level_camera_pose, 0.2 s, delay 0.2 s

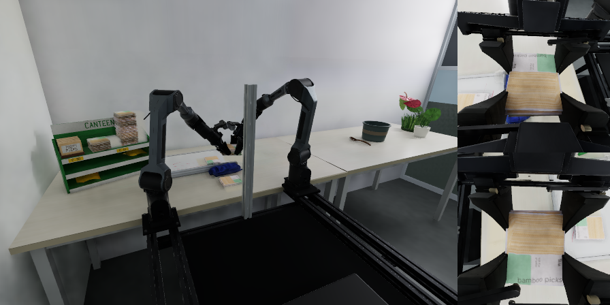R 31 382 1046, -42 89 -15, -31 1 95, 69. L -7 380 1034, 65 74 19, 28 0 -96, 69. Camera 519, 0 36 93, 100 -1 0
R508596511458589485469501595069 L498595508565574519528500404069

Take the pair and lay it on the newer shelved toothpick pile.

R508595512458589485469501595100 L498596508564575518528499404061
